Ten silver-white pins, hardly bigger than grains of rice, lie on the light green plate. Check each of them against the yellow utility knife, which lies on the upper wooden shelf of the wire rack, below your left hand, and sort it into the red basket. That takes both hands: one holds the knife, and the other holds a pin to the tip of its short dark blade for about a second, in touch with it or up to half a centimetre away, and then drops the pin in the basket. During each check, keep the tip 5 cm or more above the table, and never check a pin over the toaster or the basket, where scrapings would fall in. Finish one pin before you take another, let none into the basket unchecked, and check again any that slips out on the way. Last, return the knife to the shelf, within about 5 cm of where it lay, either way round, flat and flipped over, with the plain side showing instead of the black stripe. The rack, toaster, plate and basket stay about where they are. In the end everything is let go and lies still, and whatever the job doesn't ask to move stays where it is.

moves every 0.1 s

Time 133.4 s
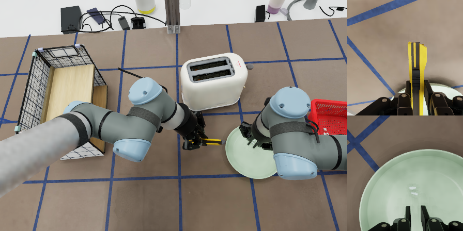C565 R557691312500600500580501440017 L516680311548587485530500595020

R507514509
R507514509
R506510507
R504506505
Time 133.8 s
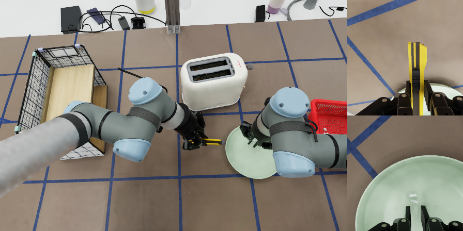C565 R558694314500600500580500440017 L516680311548587485530500595020

R503506503
R502508502
R501509502
R501510501
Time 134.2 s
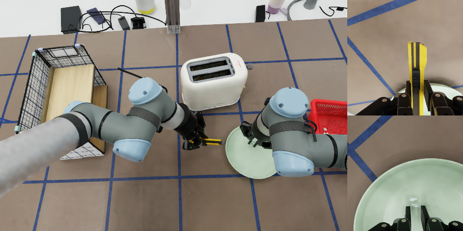C565 R559695314500600500580501440017 L516680311548587485530500595020

R500509500
R500507500
R500504500
R500503500
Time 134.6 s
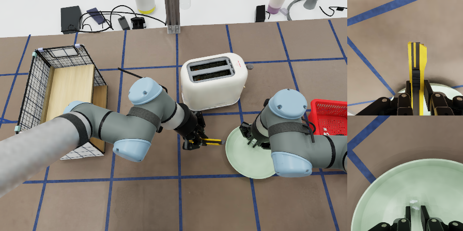C565 R559697314500600500580501440017 L516680311548587485530500595020

R500502500499500500483
R500501500499500500483
R501501500500500500483
hold
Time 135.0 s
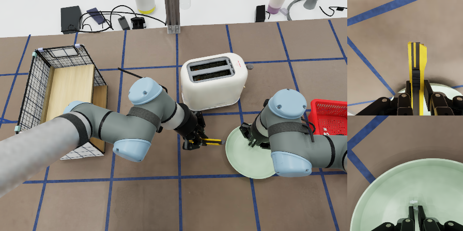C565 R559698314500600500580500440009 L516680311548587485530500595020

R501500500500500500491
R500500500500500500491
R500500500500500500491
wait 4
R491484497500493500491
R481468493500487500491
R469454489500481500491
R459445485500477500491
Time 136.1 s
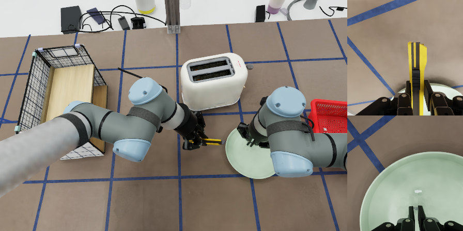C565 R555692313500600500585500447009 L516680311548587485530500595020

R453442483500475500491
R449440481500474500491
R447440480500474500491
R446440480500473500491
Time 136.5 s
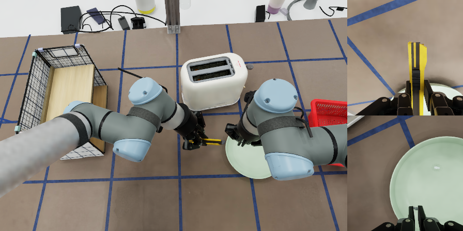C565 R545680309500600500593500463009 L516680311548587485530500595020

R459454484500480500491
R472468489500486500491
R484481494500492500491
R492490497500496500491
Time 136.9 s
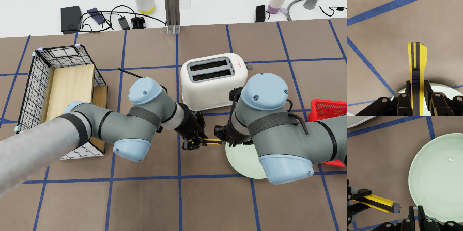C565 R535669306500600500598500479009 L516680311548587485530500595020

R496495499
R498497500
hold
hold
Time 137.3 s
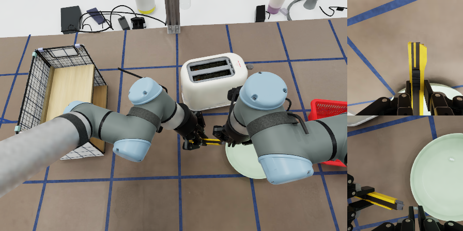C565 R534668305500600500598500480009 L516680311548587485530500595020

hold
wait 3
R497503501500494500491
R491506503500483500491
R487507504500477500491
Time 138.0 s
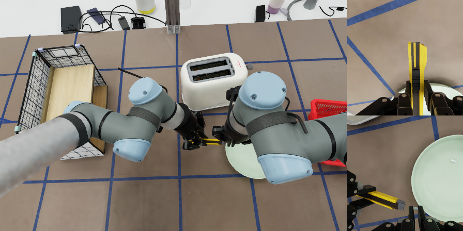C565 R534668306500600500599500486009 L516680311548587485530500595020

R488506504500480500491
R491505503500485500491
R495503502500492500491
R497502501500496500491
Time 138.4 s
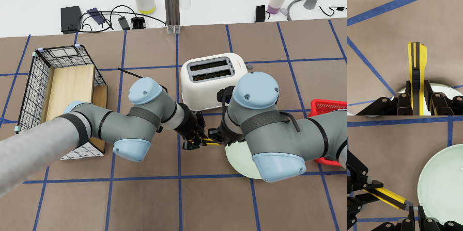C565 R531669306500600500600500499009 L516680311548587485530500595020

hold
hold
hold
hold
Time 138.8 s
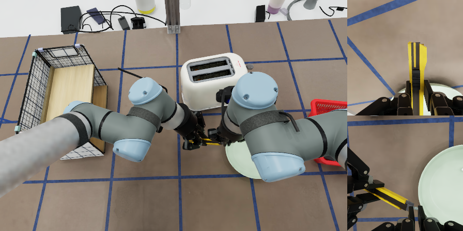C565 R531669307500600500600500500009 L516680311548587485530500595020

hold
hold
hold
hold
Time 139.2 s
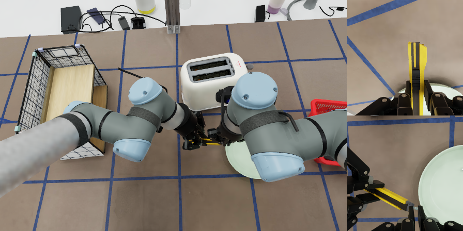C565 R531670307500600500600500501009 L516680311548587485530500595020

hold
hold
hold
R506500503
R521501513500502500491
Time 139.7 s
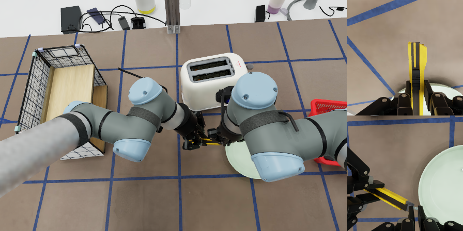C565 R531670307500600500600500501009 L516680311548587485530500595020

R545502526500505500491
R574504539500509500491
R604505548500512500491
R631507550500515500491
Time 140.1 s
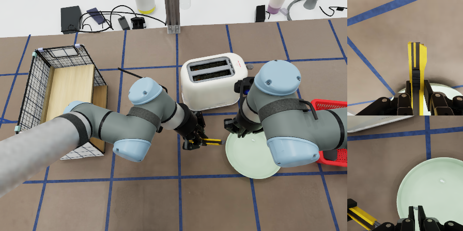C565 R547670315500600500600500494009 L516680311548587485530500595020

R609505538500512500491
R624506532500513500491
R636506522500514500491
R610504515500511500491
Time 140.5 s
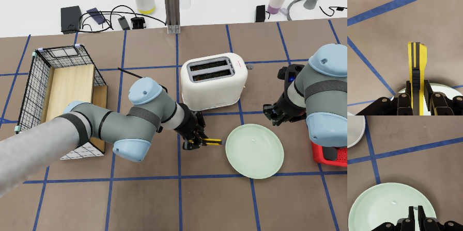C565 R572672323500600500599500485009 L516680311548587485530500595020

R622505507500513500491
R624504498500513500491
R626504490500513500491
R616504485500512500491
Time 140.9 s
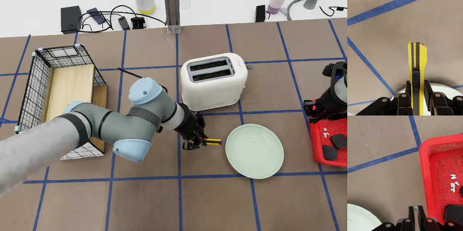C565 R606673325500600500596500473009 L516680311548587485530500595020

R592503484500509500491
R561502488500506500491
R536501492500504500491
R519501495
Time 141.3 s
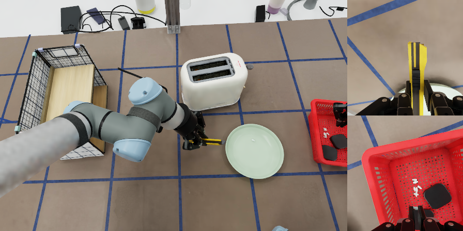C565 R624673322500600500594500467009 L516680311548587485530500595020

R509500498
R504500499
R502500499
hold
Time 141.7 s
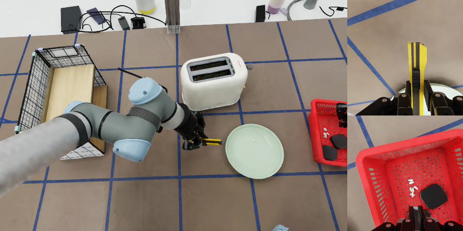C565 R625673321500600500594500466009 L516680311548587485530500595020

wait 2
R500506500
R500512500
R500518500
R500523500
R500524499
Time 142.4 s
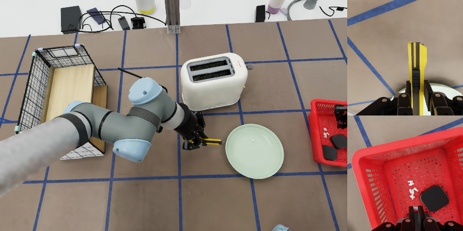C565 R625677322500600500594500466009 L516680311548587485530500595020

R500525499
R499525499
R499526499
R499520500
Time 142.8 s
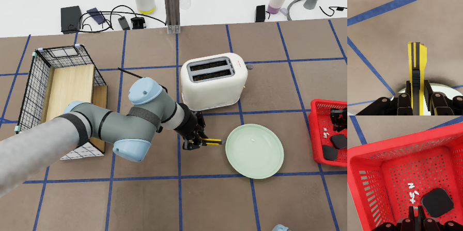C565 R625682321500600500594500466009 L516680311548587485530500595020

R499520500500500500514
R499520500500500500508
R493495499500496500508
R487470498500492500508
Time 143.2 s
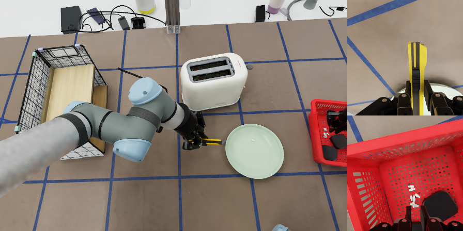C565 R625686321500600500594500467017 L516680311548587485530500595020

R481446497500489500500
R478429497500486500500
R482441498500489500500
R487458498500492500500
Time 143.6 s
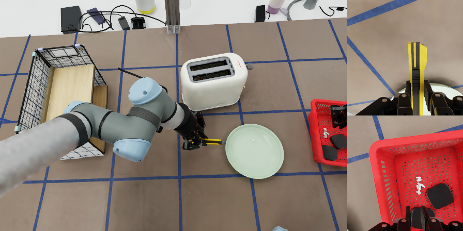C565 R621672321500600500597500476017 L516680311548587485530500595020

R492475499500495500500
R495487499
R497494500
R498497500
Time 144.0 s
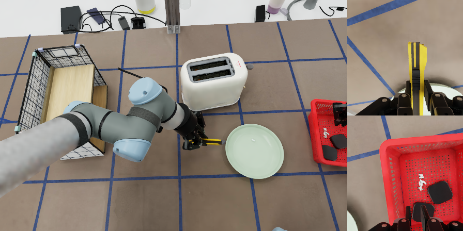C565 R619668321500600500598500479017 L516680311548587485530500595020

hold
R491502502
R469512505
R438525508
R404540506
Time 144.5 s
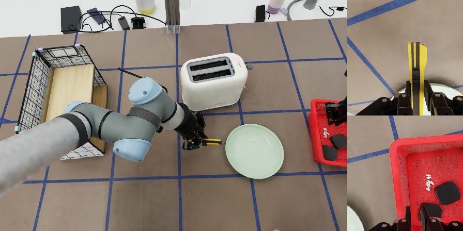C565 R612670322500600500598500480017 L516680311548587485530500595020

R375551499
R396542496
R387545485
R388544476
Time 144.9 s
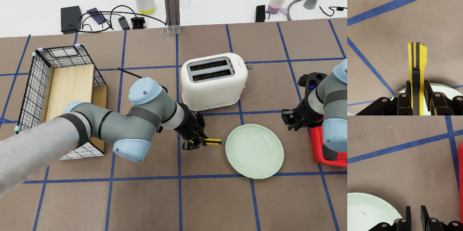C565 R589680322500600500598500480017 L516680311548587485530500595020

R392542470
R411534470
R439524477
R464514484
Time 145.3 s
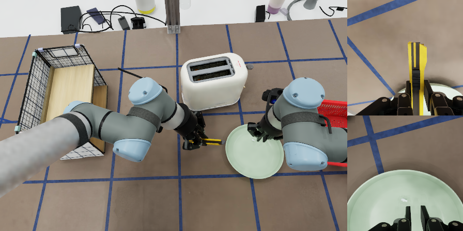C565 R563689315500600500598500480017 L516680311548587485530500595020

R481508491
R491504495
R496503497
R498502498
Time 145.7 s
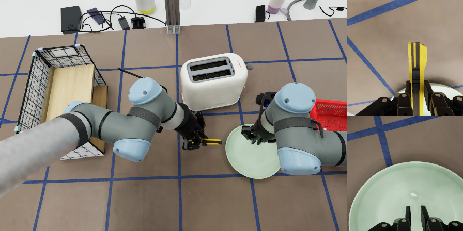C565 R560691314500600500598500480017 L516680311548587485530500595020

R499502499
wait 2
R500503501
R501505503
R501507505
R501507506
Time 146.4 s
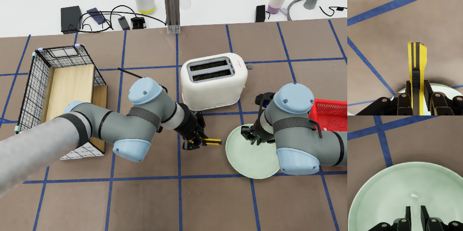C565 R560692314500600500598500480017 L516680311548587485530500595020

R502507507
R502507507
R502506506
R502506506
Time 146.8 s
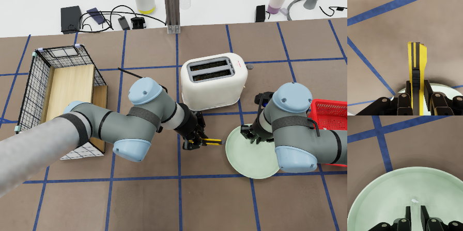C565 R560693316500600500598500480017 L516680311548587485530500595020

R502505505
R501504504
R501504503
R501504502
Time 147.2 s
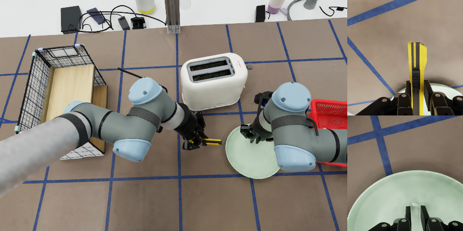C565 R560695317500600500598500480017 L516680311548587485530500595020

R501504501
R501504501
R501504500
R501504500
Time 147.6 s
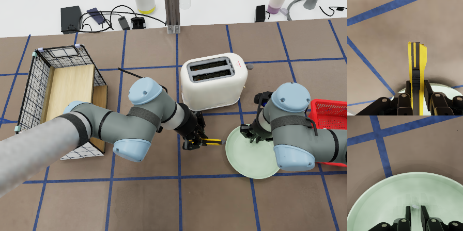C565 R560695317500600500598500480017 L516680311548587485530500595020

R500504500
R500504500
R500505500
R500505499
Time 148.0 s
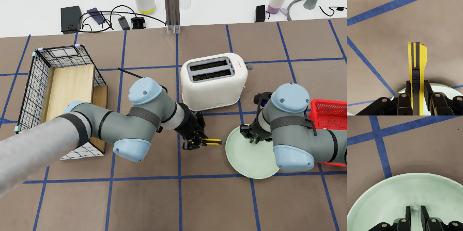C565 R560696317500600500598500480017 L516680311548587485530500595020

R500505499
R500504499
R500504499
R500503500
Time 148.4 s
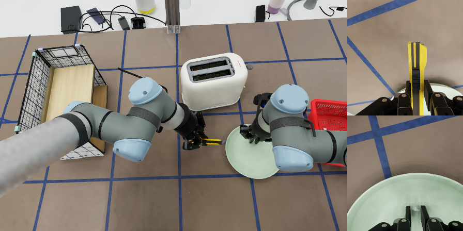C565 R560697317500600500598500480017 L516680311548587485530500595020

R500502500
hold
hold
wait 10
R500500500500500500483
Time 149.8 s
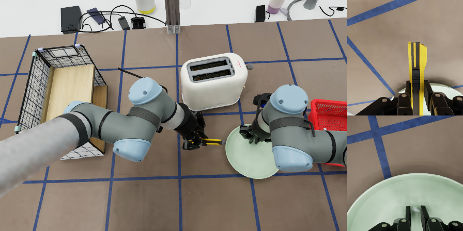C565 R560698317500600500598500479017 L516680311548587485530500595020

R500500500500500500483
R500500500500500500483
hold
R500500500500500500491
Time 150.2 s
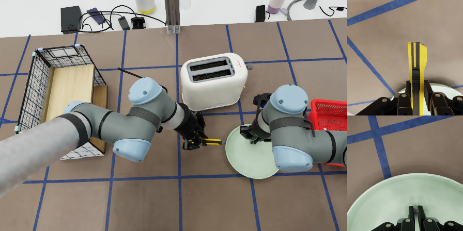C565 R560698317500600500598500480009 L516680311548587485530500595020

R500500500500500500491
R500500500500500500491
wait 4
R490483495500497500491
R480467491500494500491
R467453485500491500491
R457445481500489500491
R451442478500488500491
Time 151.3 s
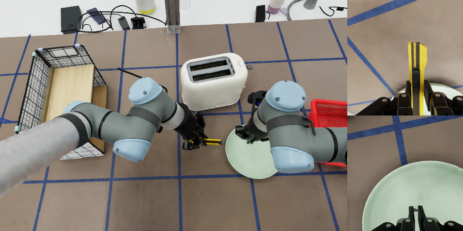C565 R553688314500600500599500486009 L516680311548587485530500595020

R447441476500488500491
R445440476500488500491
R444440475500487500491
R458454481500490500491
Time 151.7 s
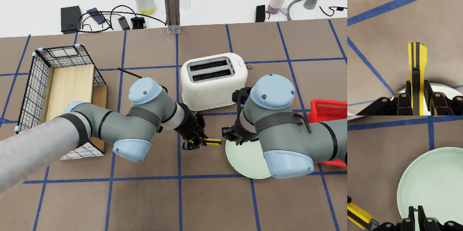C565 R542676309500600499600500495009 L516680311548587485530500595020

R471469486500493500491
R484482492500496500491
R492491496
R497495498
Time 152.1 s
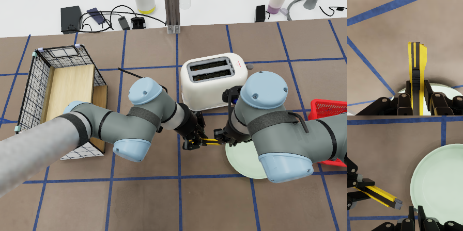C565 R535669306500600499600500501009 L516680311548587485530500595020

R499497499
R500498500
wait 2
R496501501
R488504503
R484506504
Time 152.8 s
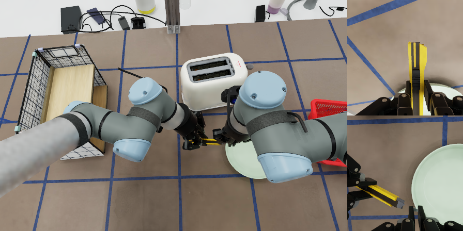C565 R534669306500600499600500501009 L516680311548587485530500595020

R486505504
R490504503
R494502502
R497501501
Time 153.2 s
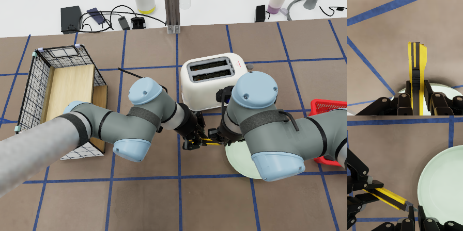C565 R531670307500600499600500501009 L516680311548587485530500595020

hold
hold
hold
hold
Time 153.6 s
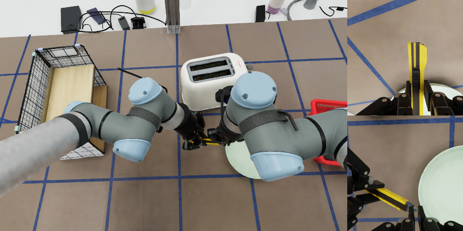C565 R531670307500600499600500501009 L516680311548587485530500595020

hold
hold
hold
hold
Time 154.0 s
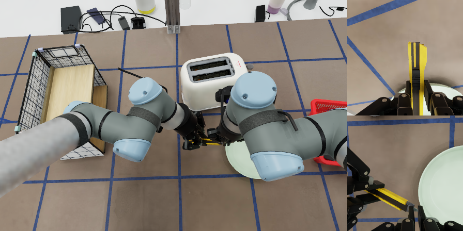C565 R531670307500600500600500501009 L516680311548587485530500595020

hold
hold
hold
R506500504500501500491
R521501513500503500491
